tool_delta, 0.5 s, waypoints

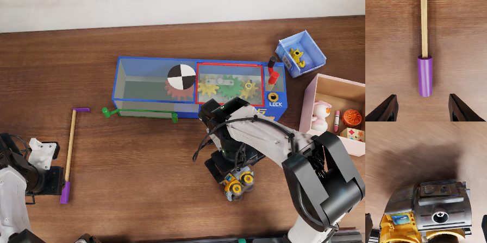R 134 826 184, 16 95 -28, 88 -1 48, 99. L -350 796 145, 0 99 10, 100 -1 2, 45. Camera 885, -1 93 37, 100 1 0

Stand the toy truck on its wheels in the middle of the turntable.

R498499516501500501501 L500500500500500500501
